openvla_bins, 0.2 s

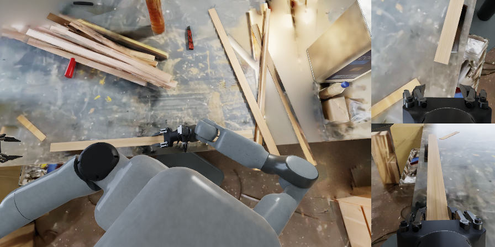R -162 86 927, -82 20 53, -7 -96 26, 43. L -732 112 809, 20 18 96, 33 91 -24, 72. Camera 972, 0 -25 -97

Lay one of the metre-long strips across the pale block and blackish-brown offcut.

127 131 129 128 128 128 0 128 128 128 128 128 128 206
